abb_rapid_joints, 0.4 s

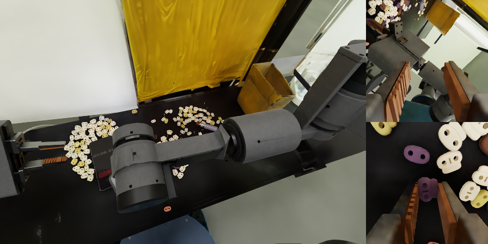R joints 11 111 -70 -102 -90 -111, 343 2 24, 0 0 -100, 37 -93 0, 15. L joints -15 18 -110 -162 50 -41, 403 157 195, 2 -97 -24, 61 -17 77, 27. Base. Head -16 60. Camera 228 -15 548, 47 -22 -86, -26 -96 10
T_ROB_R: MoveAbsJ [10.5,110.7,-69.7,-102.2,-90.0,-111.1], vmax, fine, tool0;
T_ROB_R: g_MoveTo 14.9;
T_ROB_L: MoveAbsJ [-15.5,17.9,-110.3,-162.5,50.0,-41.5], vmax, fine, tool0;
T_ROB_L: g_MoveTo 27.1;
Set_base [0.0,0.0,0.0];
Set_head [-16.0,59.9];

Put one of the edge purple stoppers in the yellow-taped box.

T_ROB_R: MoveAbsJ [13.8,110.6,-70.2,-99.0,-90.0,-110.7], vmax, fine, tool0;
T_ROB_R: g_MoveTo 11.4;
T_ROB_L: g_MoveTo 27.8;
Set_head [-15.8,59.9];
